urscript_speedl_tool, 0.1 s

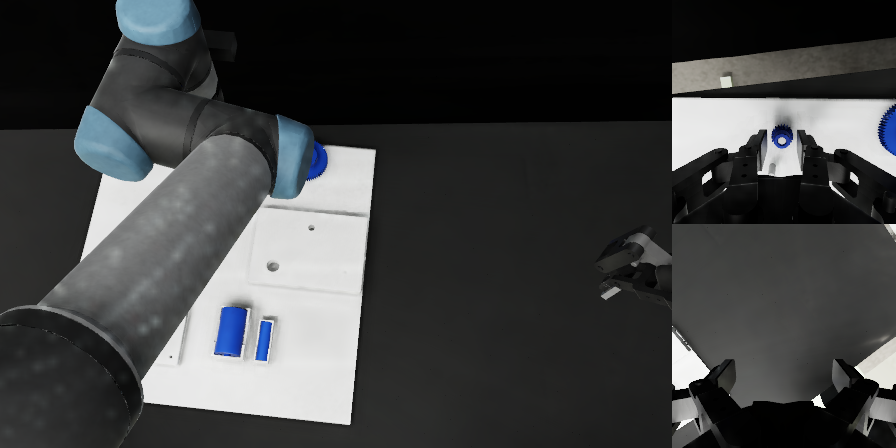R 271 539 117, 2 100 1, 77 -1 -64, 85. L -175 806 424, 0 100 1, 99 0 -10, 28. Camera 848, 0 93 36, 100 0 0

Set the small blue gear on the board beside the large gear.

speedl(in_tool([0.000, 0.000, 0.000, 0.00, 0.00, 0.00]), a=5) # right
rq_move(0) # right
speedl(in_tool([-0.002, -0.001, -0.003, 0.00, 0.00, 0.00]), a=5) # left
rq_move(179) # left
